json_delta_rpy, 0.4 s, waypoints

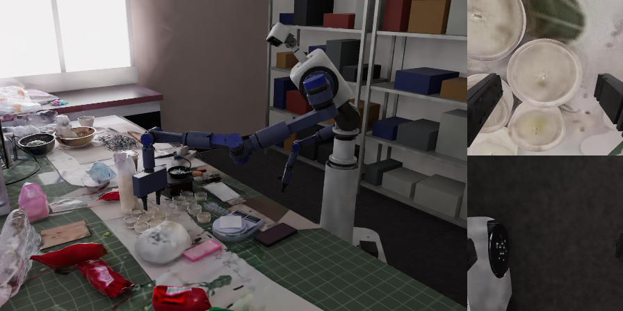R 270 -432 -267, 24 -2 -97, -1 -100 2, 82. L 771 534 51, 0 0 -100, -49 -87 0, 60. Base. Head 26 61. Camera 180 2026 839, 15 -93 -34, -99 -16 0

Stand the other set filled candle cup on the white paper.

{"right": {"position": {"x": 0.2, "y": 0.0, "z": 0.1}, "rotation": {"roll": 0.0, "pitch": -0.1, "yaw": 0.0}, "grip": 0.99}, "left": {"position": {"x": -15.5, "y": 8.5, "z": 2.1}, "rotation": {"roll": -0.2, "pitch": 0.5, "yaw": 12.5}, "grip": 0.73}, "head": {"pan": -0.1, "tilt": -0.1}}
